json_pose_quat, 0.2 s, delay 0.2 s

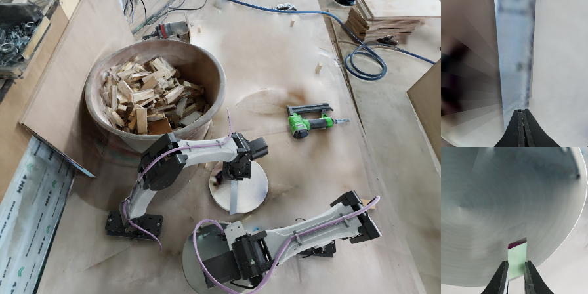R -103 -70 182, 4 -3 -100, 44 -90 5, 12. L 200 -44 55, -2 -5 -100, 2 -100 5, 0. Camera -159 4 937, 49 2 -87, 9 -100 2
{"right": {"position": [-0.103, -0.070, 0.182], "rotation": [0.021, 0.974, 0.226, 0.014], "gripper": 0.012}, "left": {"position": [0.200, -0.044, 0.055], "rotation": [0.025, 1.000, 0.010, -0.008], "gripper": 0.000}}

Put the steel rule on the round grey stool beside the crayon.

{"right": {"position": [-0.117, -0.057, 0.195], "rotation": [0.001, 0.977, 0.215, 0.008], "gripper": 0.000}, "left": {"position": [0.202, -0.040, 0.056], "rotation": [-0.006, 1.000, 0.014, -0.004]}}
